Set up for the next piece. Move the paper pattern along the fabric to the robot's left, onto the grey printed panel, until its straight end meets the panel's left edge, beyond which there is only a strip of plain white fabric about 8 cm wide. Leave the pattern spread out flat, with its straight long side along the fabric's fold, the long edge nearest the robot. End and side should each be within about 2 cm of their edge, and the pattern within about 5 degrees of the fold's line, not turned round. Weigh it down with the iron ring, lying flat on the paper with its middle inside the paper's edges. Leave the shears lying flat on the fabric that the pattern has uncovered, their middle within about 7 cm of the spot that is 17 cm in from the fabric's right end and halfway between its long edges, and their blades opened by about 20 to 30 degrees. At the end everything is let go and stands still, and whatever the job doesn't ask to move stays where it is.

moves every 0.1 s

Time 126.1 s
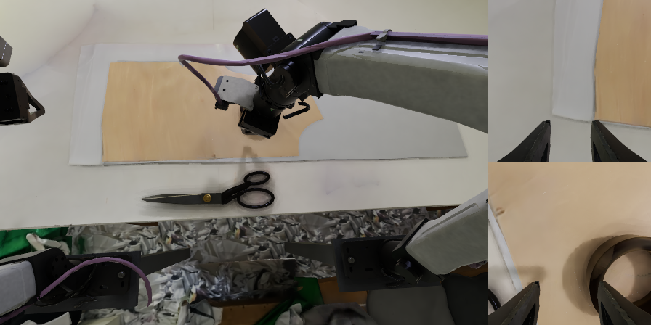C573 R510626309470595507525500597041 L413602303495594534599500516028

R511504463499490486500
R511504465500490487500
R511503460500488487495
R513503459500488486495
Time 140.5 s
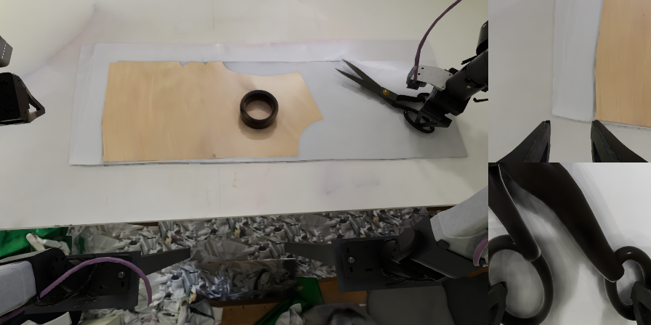C573 R624639326500600498560502580089 L413602303495594534599500516028

R500476501
R502479503
R502481504503499499500
R503481505503499499500
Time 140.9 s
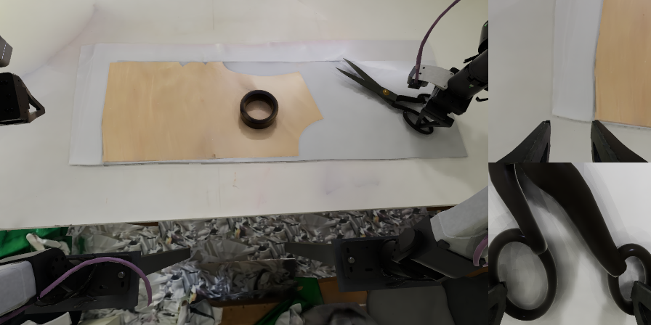C573 R623638325499600496560504580089 L413602303495594534599500516028

R503481506504500498500
R503484506504500498500
R503489505503500498500
R502496503
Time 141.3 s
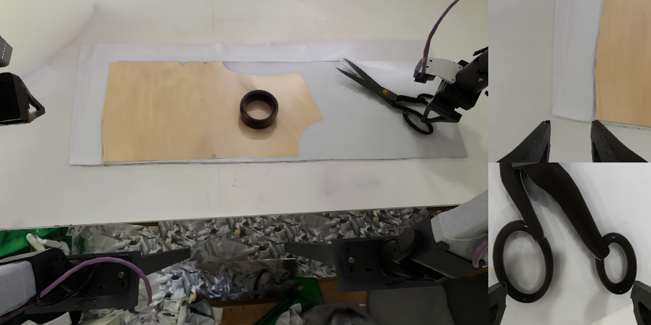C573 R624633327500600500559500581089 L413602303495594534599500516028

R501501502
R501503500
R501503500
R501503500
R501503500
R501503500
R501503500
R501503500
R501503500
R501503500
R500503500
R501502500
R501502500
R500502500
hold
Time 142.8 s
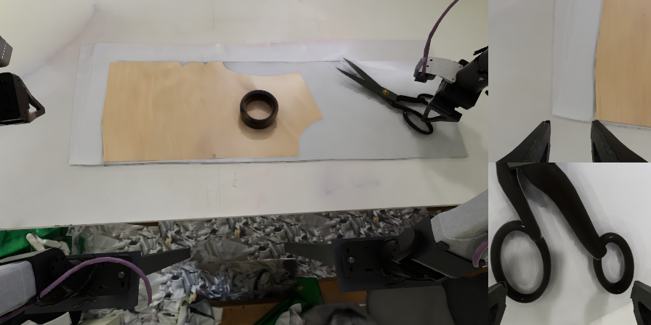C573 R624633327500600499559500581089 L413602303495594534599500516028

hold
hold
hold
R500502502500499500460
R500503504500499500460
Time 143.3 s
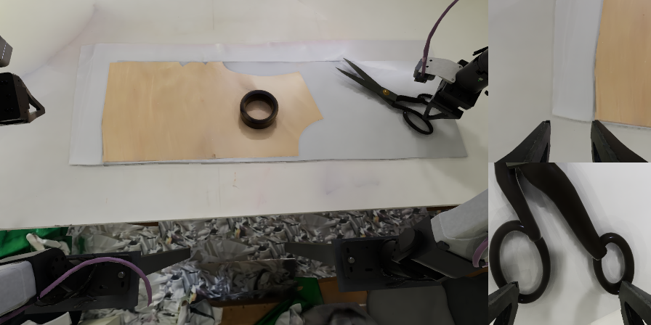C573 R624634327500600499559500581061 L413602303495594534599500516028

R500503504500499500460
R500501503500499500460
R500499502501499500468
R500499502501499500487
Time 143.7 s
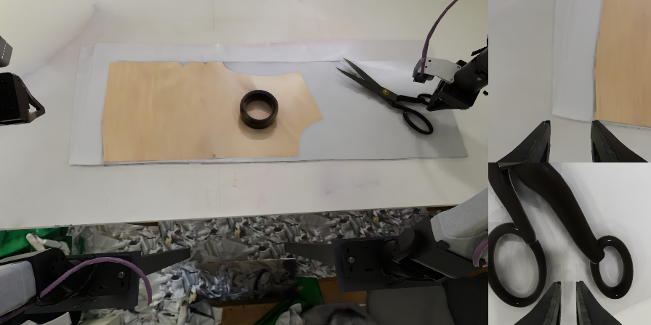C573 R624634327500600499559500581010 L413602303495594534599500516028

hold
hold
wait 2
R500503500
R500507500
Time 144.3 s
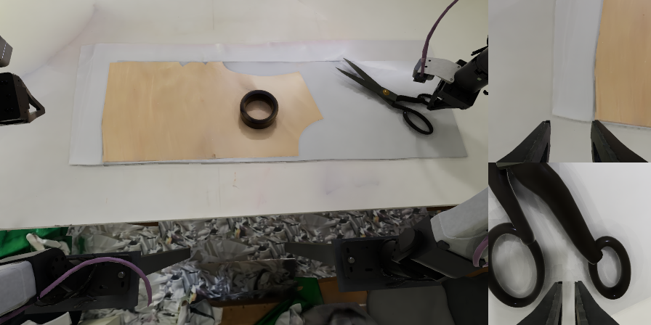C573 R624634328501600500558500581008 L413602303495594534599500516028

R499510500
R498510498
R497512496
R497514494
